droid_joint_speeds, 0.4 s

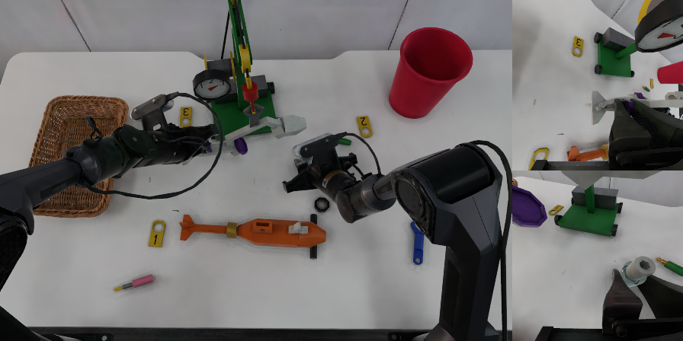R joints 24 122 -42 3 -37 -4, 398 -128 38, 69 32 -65, 41 -91 -1, 29. L joints -24 105 -56 -55 11 13, 391 97 139, 48 -39 -79, 13 -86 50, 17. Camera -8 -24 853, 43 1 -90, -1 -100 -2

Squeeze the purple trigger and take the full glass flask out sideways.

[-0.02, 0.05, -0.01, -0.03, -0.04, 0.01, 1.00, 0.00, 0.00, 0.00, 0.00, 0.00, 0.00, 1.00]
